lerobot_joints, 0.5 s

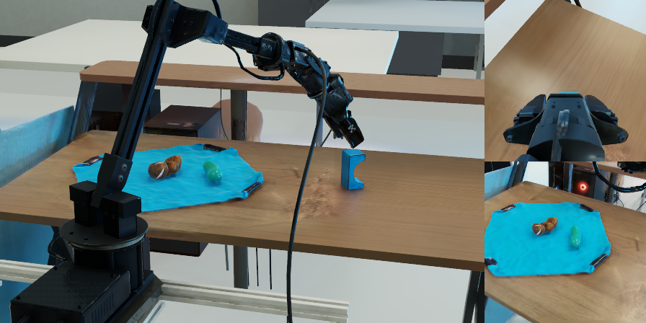R joints -23 27 -10 -23 43 47, 422 -230 93, 34 -48 -81, -83 -55 -2, 51. Camera -774 -407 453, 91 27 -32, 29 -96 0
{"j1.pos": -23.4, "j2.pos": 27.4, "j3.pos": -9.9, "j4.pos": -23.4, "j5.pos": 42.7, "j6.pos": 46.9, "grip.pos": 97}

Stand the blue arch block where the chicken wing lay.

{"j1.pos": -23.9, "j2.pos": 30.5, "j3.pos": -7.4, "j4.pos": -26.0, "j5.pos": 37.6, "j6.pos": 50.0, "grip.pos": 99}
